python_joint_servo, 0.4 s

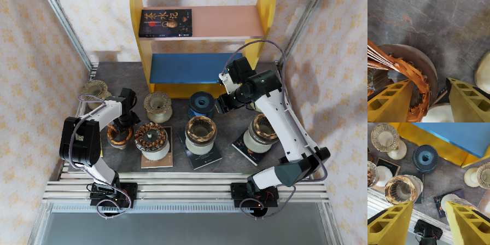R joints 26 82 97 -82 1 0, 272 -174 282, 35 16 -92, 43 -90 0, 56. L joints -7 94 58 -47 -7 -48, 298 269 49, 13 10 -99, 63 -78 0, 55. Camera -177 -13 949, 48 1 -87, 0 -100 -1
right.servo_j([0.449, 1.437, 1.700, -1.430, 0.019, 0.003])
right.gripper.move(0.056)
left.servo_j([-0.128, 1.642, 1.009, -0.815, -0.117, -0.846])
left.gripper.move(0.055)

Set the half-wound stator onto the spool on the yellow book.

left.servo_j([-0.115, 1.673, 1.014, -0.814, -0.120, -0.851])
left.gripper.move(0.054)
